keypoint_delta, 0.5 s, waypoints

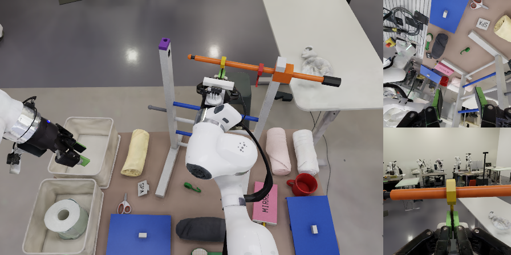R 91 674 640, 22 -1 97, 97 -1 -22, 5. L -311 740 390, 50 87 0, -43 25 86, 55. Camera 1233, 0 84 55, 100 0 0

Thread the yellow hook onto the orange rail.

R518500494505499498495499501 L500500500502499496498501504
